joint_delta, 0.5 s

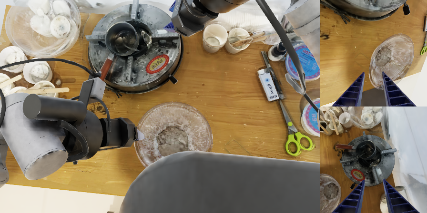R joints -68 -23 34 -72 -68 85 -122, 447 41 177, 3 51 -86, 98 -17 -7, 41. L joints 0 42 -23 -136 48 78 34, 215 95 79, 16 -47 -87, 16 -85 50, 39. Camera 137 31 868, 19 2 -98, 9 -100 0

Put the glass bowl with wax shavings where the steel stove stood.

R500500500500500500500501 L408534582502616568472502
